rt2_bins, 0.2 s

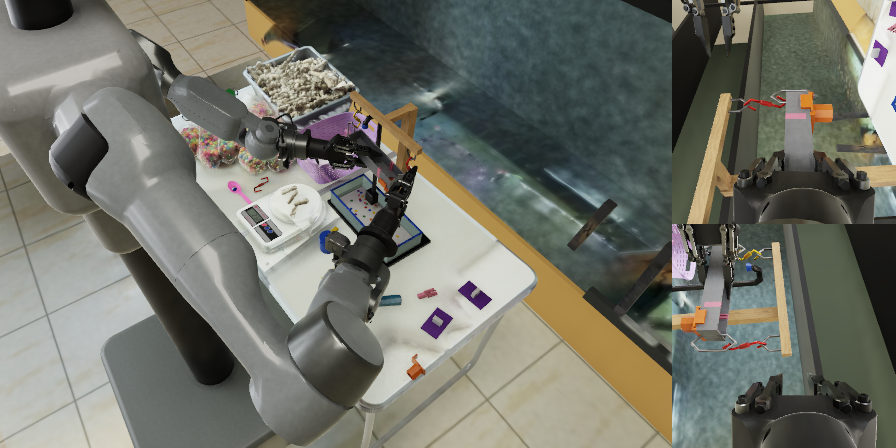R 497 -220 377, 88 48 6, -2 -9 100, 33. L 545 -45 261, 71 -71 -6, 0 8 -100, 32. Camera -15 -706 1059, 35 53 -77, 83 -55 0

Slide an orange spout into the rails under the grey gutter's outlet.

0 128 128 128 128 128 128 162 132 128 127 128 128 128 255
